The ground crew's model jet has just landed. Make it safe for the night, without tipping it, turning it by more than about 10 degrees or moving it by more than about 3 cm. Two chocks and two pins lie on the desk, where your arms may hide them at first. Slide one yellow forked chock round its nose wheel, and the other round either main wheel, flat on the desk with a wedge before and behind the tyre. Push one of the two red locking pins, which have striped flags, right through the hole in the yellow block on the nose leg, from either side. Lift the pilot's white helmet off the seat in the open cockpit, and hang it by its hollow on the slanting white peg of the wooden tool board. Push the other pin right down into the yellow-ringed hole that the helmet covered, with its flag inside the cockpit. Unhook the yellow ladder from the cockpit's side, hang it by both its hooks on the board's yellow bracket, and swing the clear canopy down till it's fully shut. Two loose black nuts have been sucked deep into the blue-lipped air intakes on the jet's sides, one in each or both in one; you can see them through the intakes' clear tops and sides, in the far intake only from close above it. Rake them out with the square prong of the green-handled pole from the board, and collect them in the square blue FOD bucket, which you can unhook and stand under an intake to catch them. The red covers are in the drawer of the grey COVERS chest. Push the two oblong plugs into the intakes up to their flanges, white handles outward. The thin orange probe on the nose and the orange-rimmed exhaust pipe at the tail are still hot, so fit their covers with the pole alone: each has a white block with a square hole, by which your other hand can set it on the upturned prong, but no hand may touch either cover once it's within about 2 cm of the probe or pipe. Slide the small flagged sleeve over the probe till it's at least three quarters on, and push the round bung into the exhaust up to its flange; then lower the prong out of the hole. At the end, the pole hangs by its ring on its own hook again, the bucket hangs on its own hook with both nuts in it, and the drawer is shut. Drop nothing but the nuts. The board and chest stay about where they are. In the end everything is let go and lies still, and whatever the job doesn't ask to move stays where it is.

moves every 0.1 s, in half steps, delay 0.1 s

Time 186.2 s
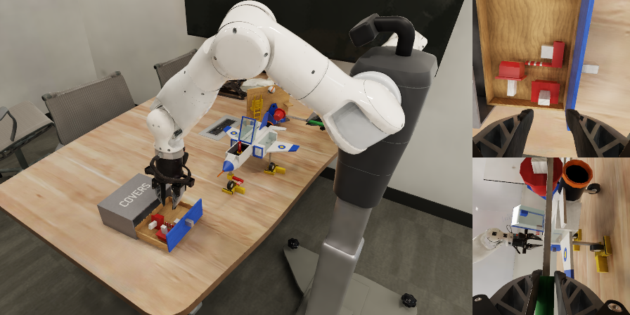C534 R573647531415509448505600508014e652571539 L451654413492598482592500460031e504534395

R497532542492504495490 L486524492489508505500
R491528524488504496490 L490520495489508505500
R486524511488502496490 L492518495489506505500
R486520504491500496490 L494514494490504503500
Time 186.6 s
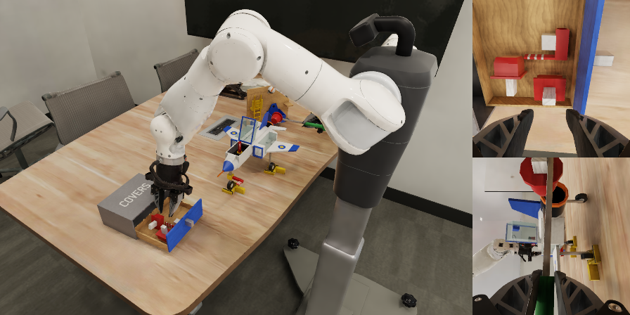C534 R572652537414507449508600501014e648579541 L449659411488596476589500455031e502537400

R490516506491502496490 L493512497493504504500
R492510498 L496506498
R495506491
R495502489
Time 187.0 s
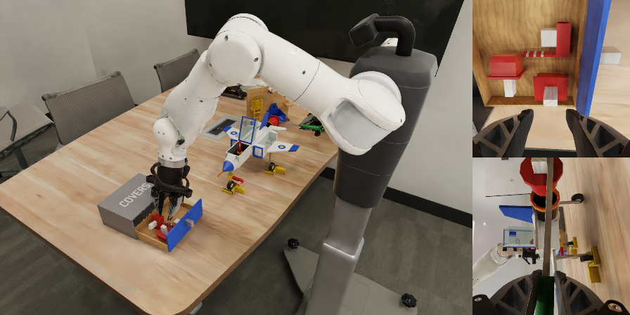C534 R569655537414506449510599494014e645583542 L448661411485595471588500453031e502539403

R495502489
R495502489
R497502495
hold
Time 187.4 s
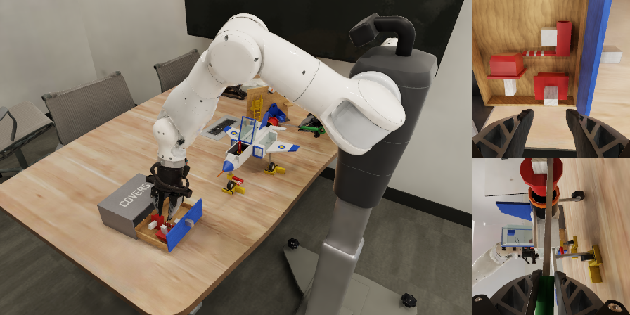C534 R568656535414506449510599494014e645582542 L448661411485595471588500453031e502539403

hold
hold
R499500498
R497500495497500499490
R495498491
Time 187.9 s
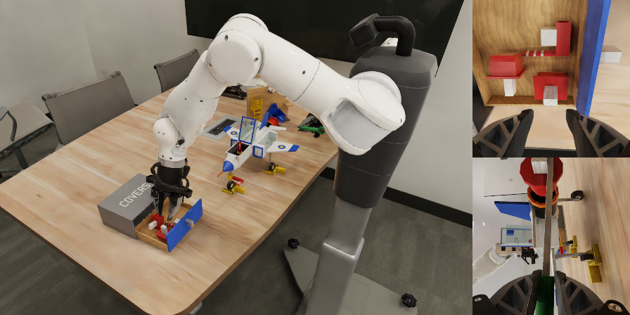C534 R567656535414506449510599494014e645582542 L448661410485595471588500453031e502539403

R494500490
R494500490
R494500490
R494500487
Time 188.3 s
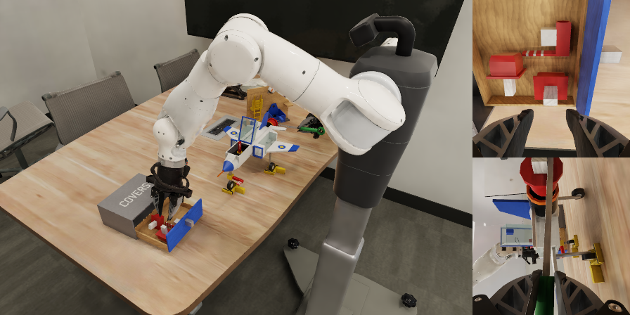C534 R566656533414505449510599493014e645582542 L448661410485595471588500453031e502539403

R494500487
R495502489
R494502490
R494502487
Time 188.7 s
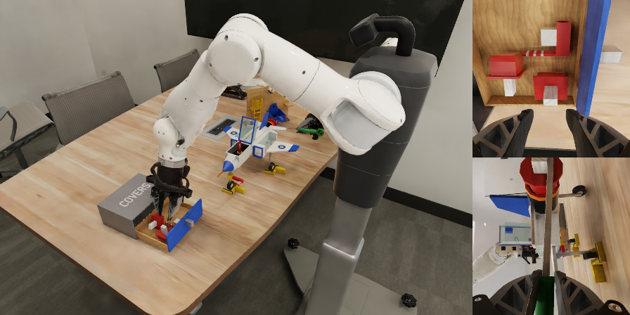C534 R565656531414505449510599493014e646582542 L448661410485595471588500453031e502539403

R493502485
R493502485
R494500487
R493500488
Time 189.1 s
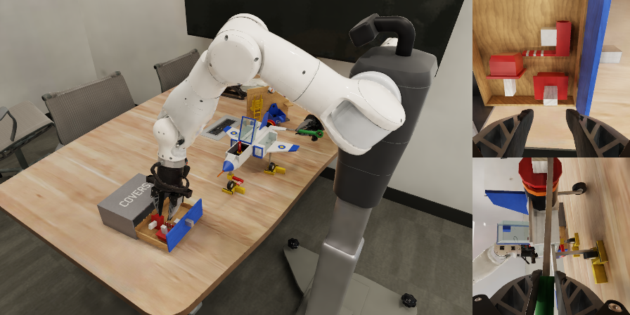C534 R564656528414505449510599493014e646582542 L448661410485595471588500453031e502539403

R493500488
R495500491
hold
hold
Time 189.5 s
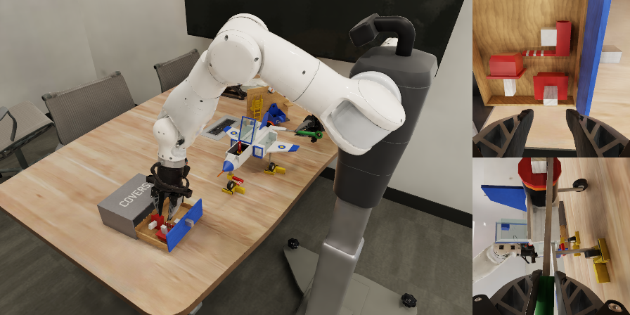C534 R563656526414505449510599493014e646582542 L448661410485595471588500453031e502539403

hold
R500504500503498501490
R500506500
R502510499
R501512497
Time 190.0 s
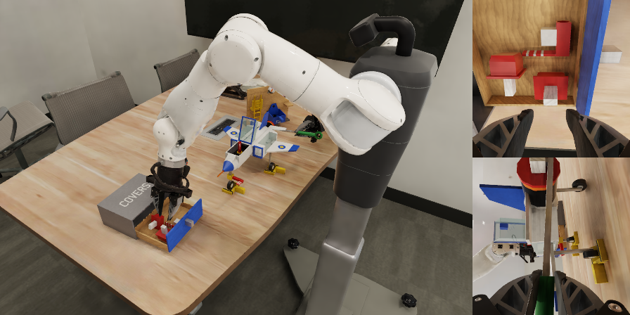C534 R562657526414506449510599494014e645583542 L448661410485595471588500453031e502539403

R502514496
R503516498
R503516498
R503516498
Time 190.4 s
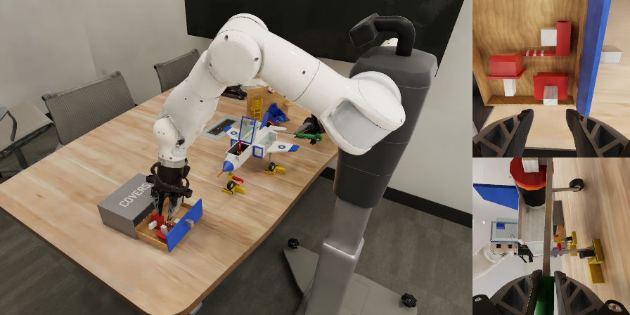C534 R562659526414505449510599494013e644585542 L448661410485595471588500453031e502539403

R504514500
R504514500
R504510500
R503504498
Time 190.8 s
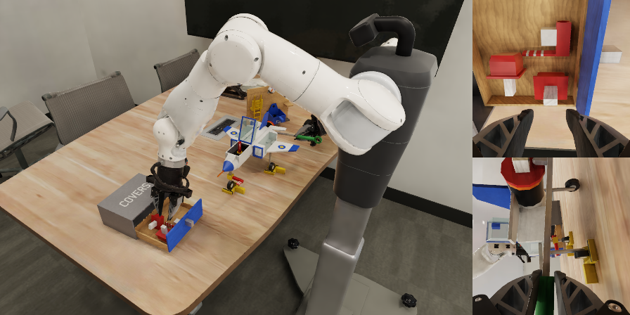C534 R563662526414505449510599494013e643586542 L448661410485595471588500453031e502539403

hold
hold
L499510498
L498522497
L497528495
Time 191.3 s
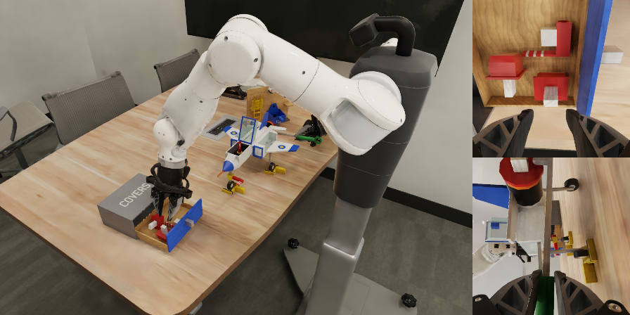C534 R563662526414505449510599494013e643587542 L448662410485595471588500453031e502540403

L497526495
L498524497
L499520498
L497516499
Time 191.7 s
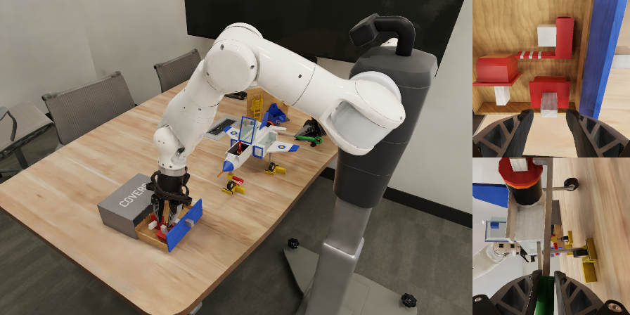C534 R563662525414506448510599494013e643587542 L447667409485594471588500453031e500544404

L498510501
L498510501
L498512501
L499516498
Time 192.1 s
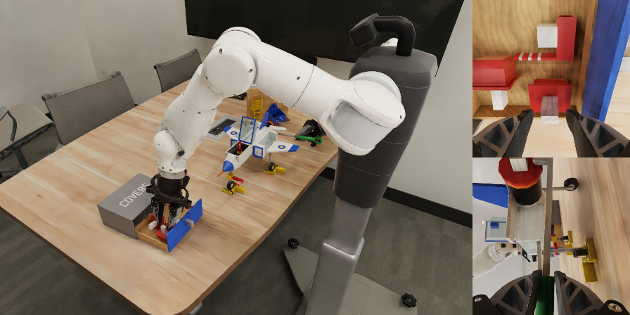C534 R563662525414506448510599494013e643587542 L447669409485594471588500453031e499546404

L500514500
L500508500502500499469
L499502503502500499469
L499502503502500499483
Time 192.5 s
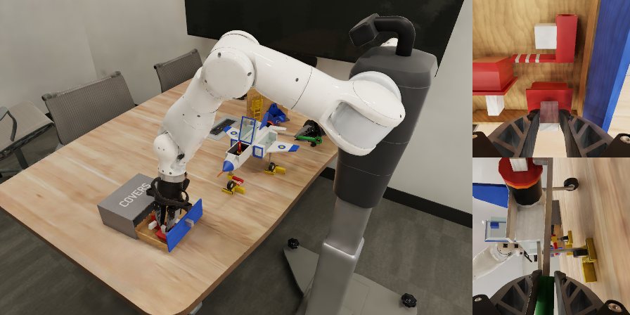C534 R563662525414506448510599494013e643587542 L447671408485595471588500453016e499547404

L499502503502500499485
L501502502500500500485
L501500502500500500485
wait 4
R508504514 L504478500502502499490
R516506526 L508454498504504500490
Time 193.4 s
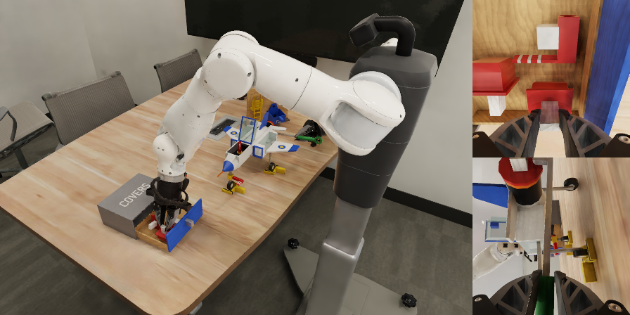C534 R563662525414506448510599494013e643587542 L447671408485595471588500453016e499547404

R520510532501500497490 L510452501515510505490
R520510532 L514464508524518509490
R510506520 L518472510526522508490
R501504506 L518474515526522508490
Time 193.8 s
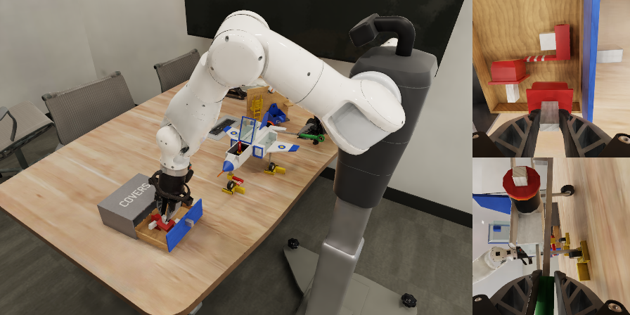C534 R567663532415506448510599494013e642588542 L448662410478597486583511445016e503536394

L521472520527520507490
L524472525527520507490
L526470531529522508490
L531468535529522508490e525484438
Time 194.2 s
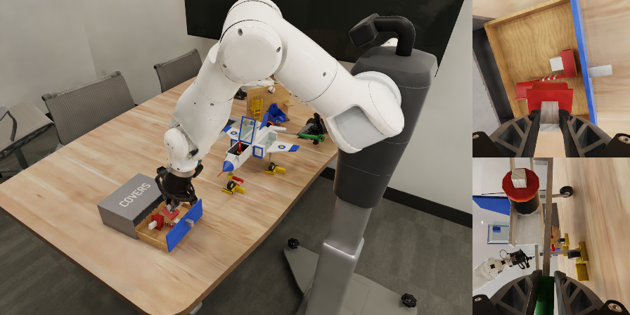C534 R567663532415506448511599494014e642588542 L452656416472595510571528436016e507530382

L536466539527522507490
L539466544527522507490
L542468547527520507490
L547470546527520507490
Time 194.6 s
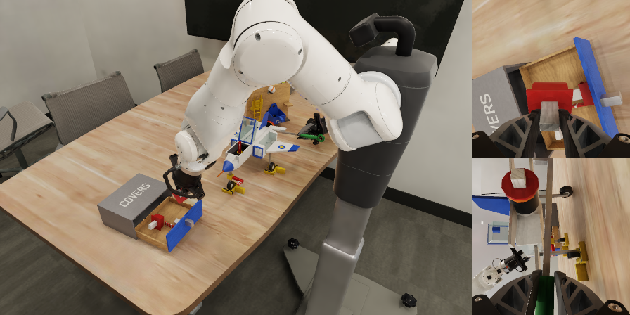C534 R567664532415506448511599494014e642588542 L459649425470589535557546432016e512527371

L531482528516512504490
L531484528514512503490
L539476542521518508490
L536482532518514503490
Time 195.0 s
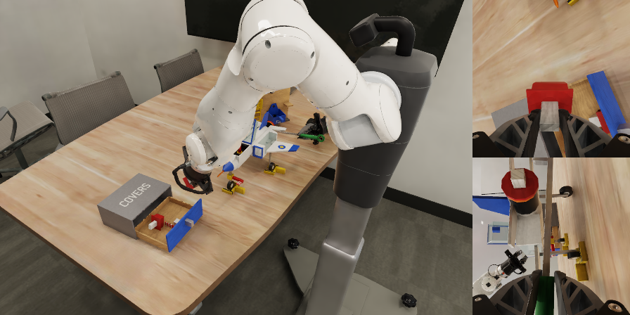C534 R567664532415506448511599494014e642588542 L466644433471581551547559434016e515527366

L538484531517512501490
L542478542520516506490
L542484535516514504490
L543486532518514503490
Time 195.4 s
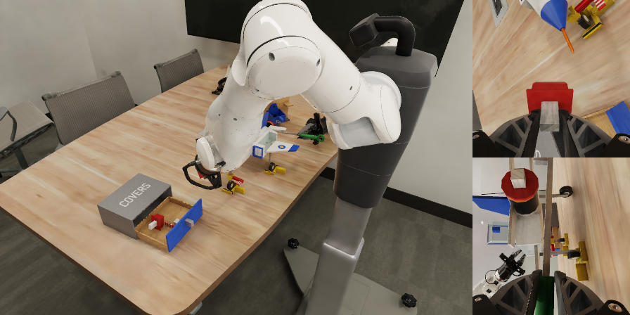C534 R567664532415506448511599494014e642588542 L475640441475572565537569438016e515529362

L550484540522516505490
Re509504495 L544490534518512503490
Re509504495 L546492533516514504490
L553490541520516506490
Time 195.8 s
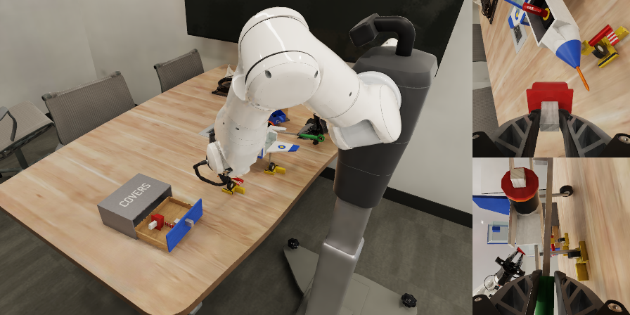C534 R567664532415506448511599494014e643589541 L483637448480563575529577444016e515532359

L547494532518514503490
L549498531518514503490
L555500537522516505490
L546502530518514503490
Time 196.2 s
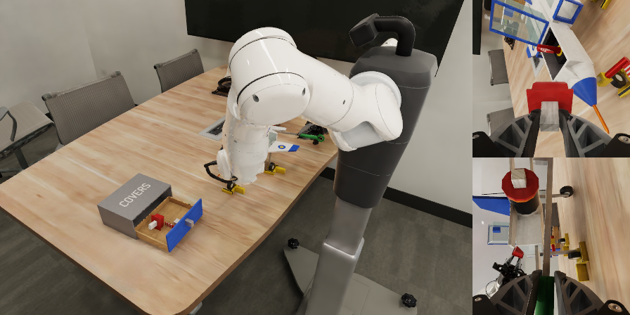C534 R567663532415506448511599494014e643589541 L494635457488548587518587454016e511539358

L544508527518514503490
L550510533522516505490
L540512523515512502490
L535522523518514503490
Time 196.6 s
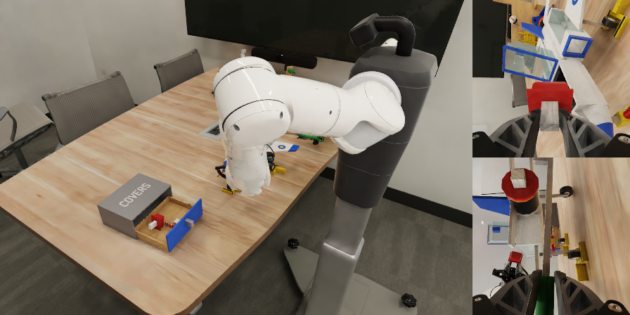C534 R567664532415506448511599494014e643589541 L505636464497535594511593466016e505549360

L544532530526518508490
L528528516514510503490
L516538514514512503490
L516550523525518506490
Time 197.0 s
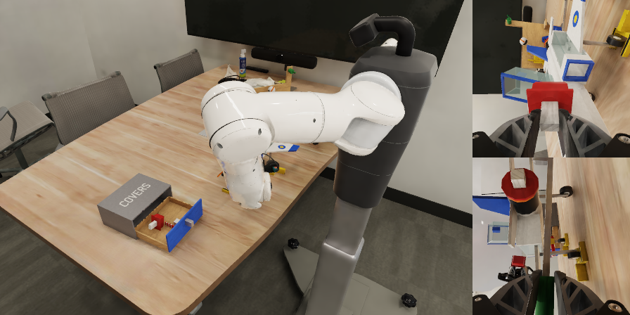C534 R567664532415506448511599494014e643589541 L513641469507521598505598479016e499561366

L509546511514510503490
L496544512511506503490
L491544520515510502490
L489548516513510502490
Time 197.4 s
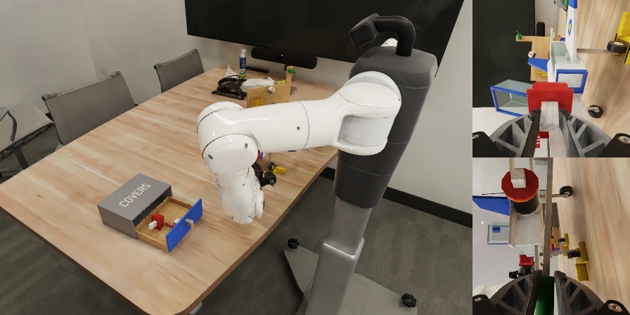C534 R567664532415506448511599494014e643589541 L514649473515508599501600492016e495574376

L491526508507504503490
L496518512504502502490
L498514520505502501490
L498516520505502501490
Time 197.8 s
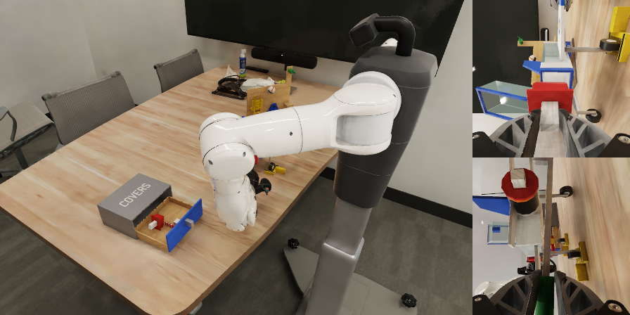C534 R567664532415506448511599494014e643589541 L513655476519503598500600497016e495582382

L498512513
L502506511e503514501
L505502511e502510499
L505502511
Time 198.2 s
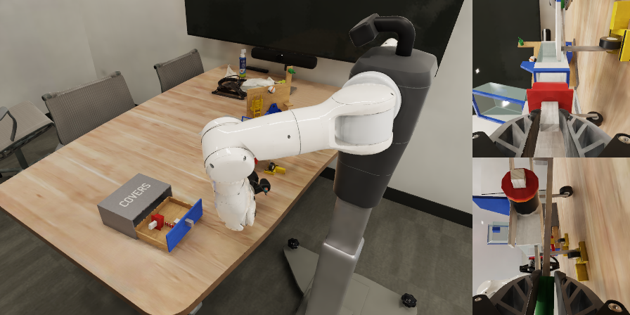C534 R567664532415506448511599494014e643589541 L513657479520501598500600499016e495586385

L505502511
L506502513502500499490
Re509504495 L502504508
Re509504495 L501502502
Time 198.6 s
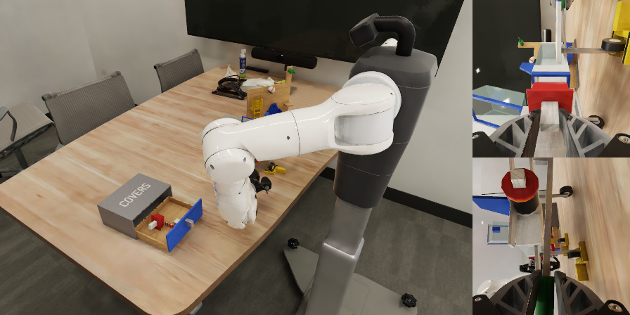C534 R567664532415506448511599494014e643589541 L515657481520500598500600500016e496587386

hold
hold
hold
hold
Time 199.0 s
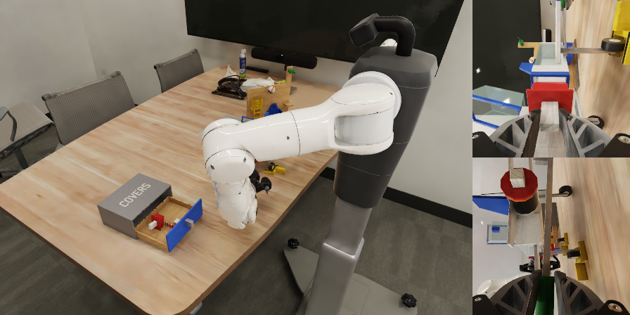C534 R567664532415506448511599494014e644589541 L515657481520500598500600500016e496587386

hold
hold
hold
L502500503501498502490
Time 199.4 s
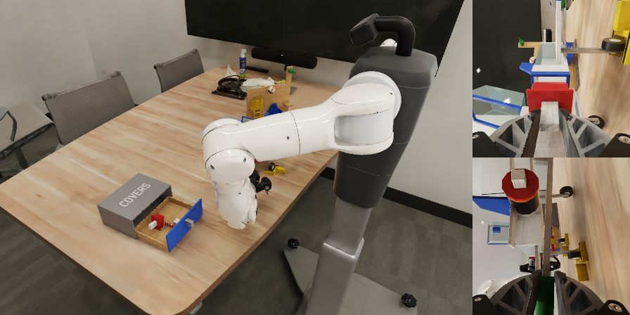C534 R567664532415506448511599494014e644589541 L515657481520500598500600500016e496587386

L504500507
L508498509500498500490
L507498512
L509500511
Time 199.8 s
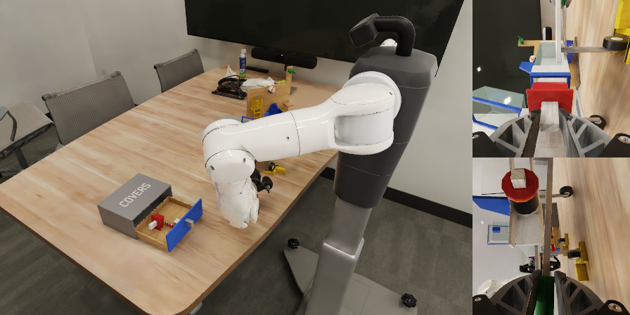C534 R567664532415506448511599494014e644589541 L515657483518500598499600500016e496588387

L507500512
L506500510
L506500510
L507502512
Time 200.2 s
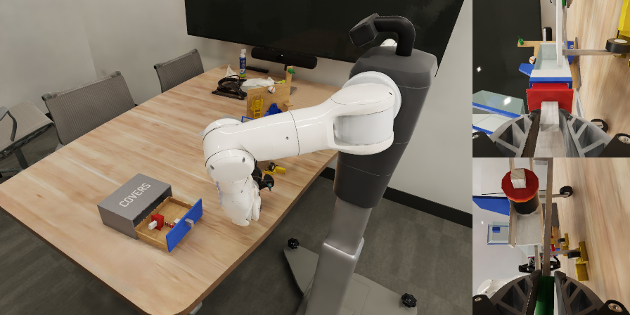C534 R567664532415506448511599494014e644589541 L517657485518500598499600500016e496588388

L507500512
L506500510
L506500510
L504500507
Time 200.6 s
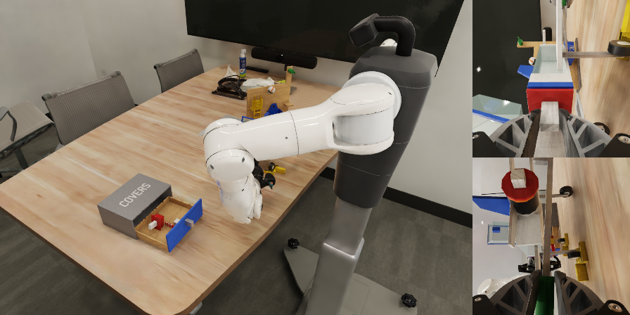C534 R567664532415506448511599494014e644589541 L518657487518500598499600500016e496589389

hold
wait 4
L501500502500500500516
L501500502500500500516
L502500499500500500512
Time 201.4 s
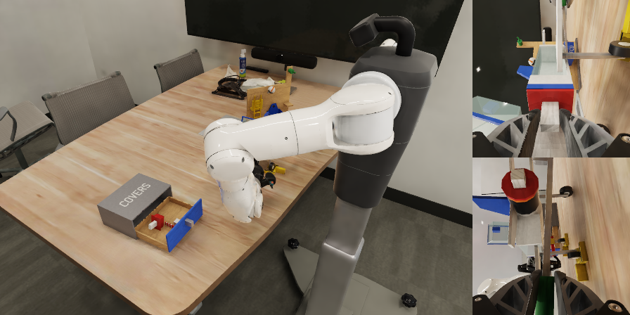C534 R567664532415506448511599494014e644589541 L518657488518500598499600500023e496589390

hold
hold
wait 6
L495500480
L491500459
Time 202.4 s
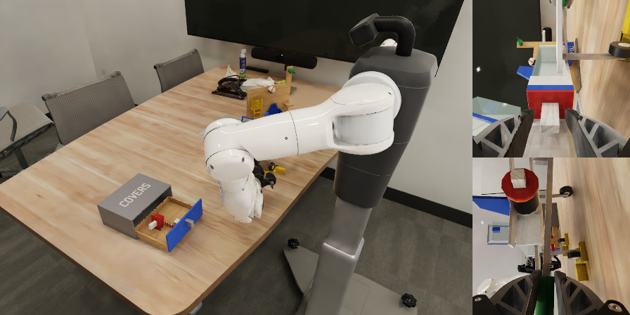C534 R567664532415506448511599494014e644589541 L518657487518500598499600500030e496588389

L486494450491496496489
L485486453483492492489
L483478457480486486494
L482478455475482482500
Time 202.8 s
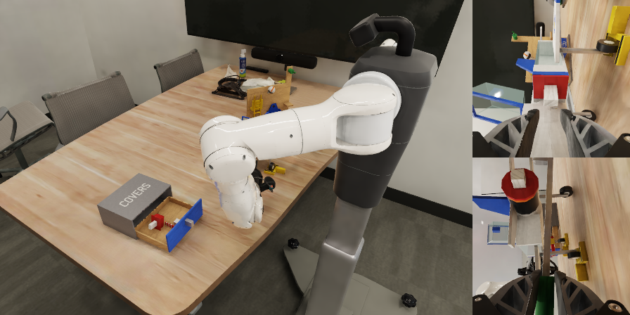C534 R567664532415506448511599494014e644589541 L514656476513508599503600491020e496582379

L477478455474480481500e517442420
L473480456475482482500e525446417
L463484455475482482500
L456486454475480482500
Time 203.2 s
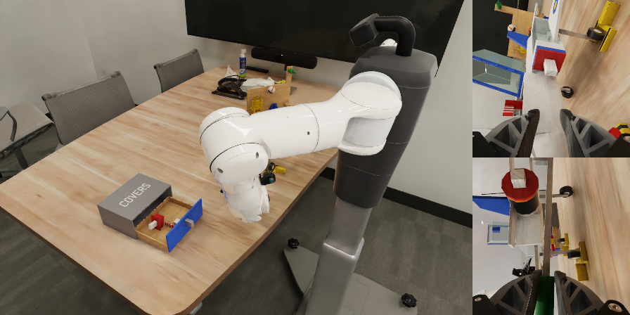C534 R567664532415506448511599494014e644589541 L508654466501528596519594473020e499570364

L451490457476482484500
L450494460478484483500
L463494473485490490500
L458498474488490491500
